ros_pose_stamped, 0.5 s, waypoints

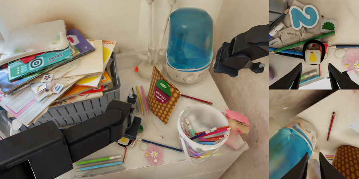R 608 -299 196, 43 1 -91, -81 45 -38, 21. L 484 50 63, 11 -6 -99, -46 -89 0, 51. Camera 114 82 765, 62 -11 -78, -17 -98 0
right_pose: {position: {x: 0.6081, y: -0.2985, z: 0.1957}, orientation: {x: -0.514, y: 0.830, z: -0.111, w: 0.188}}
right_gripper: {position: 0.0208}
left_pose: {position: {x: 0.4841, y: 0.0499, z: 0.0630}, orientation: {x: 0.969, y: -0.239, z: 0.059, w: 0.014}}
left_gripper: {position: 0.0506}

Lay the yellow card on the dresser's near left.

right_pose: {position: {x: 0.6081, y: -0.2983, z: 0.1956}, orientation: {x: -0.514, y: 0.830, z: -0.111, w: 0.187}}
right_gripper: {position: 0.0223}
left_pose: {position: {x: 0.4779, y: 0.0575, z: 0.0493}, orientation: {x: 0.970, y: -0.237, z: 0.051, w: 0.011}}
left_gripper: {position: 0.0505}
